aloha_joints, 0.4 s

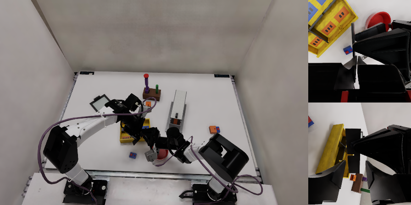R joints 46 97 27 55 -34 -83, 240 39 118, 15 96 -23, 30 18 94, 44. L joints -36 96 75 -55 17 -9, 227 69 127, 2 -38 -93, -49 -81 32, 3. Camera -127 -36 968, 56 3 -83, 4 -100 -1
[-0.626, 1.679, 1.315, -0.958, 0.301, -0.163, 0.04, 0.803, 1.694, 0.465, 0.952, -0.597, -1.443, 0.51]

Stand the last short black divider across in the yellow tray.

[-0.622, 1.677, 1.319, -0.961, 0.301, -0.159, 0.00, 0.781, 1.620, 0.411, 0.920, -0.628, -1.452, 0.51]
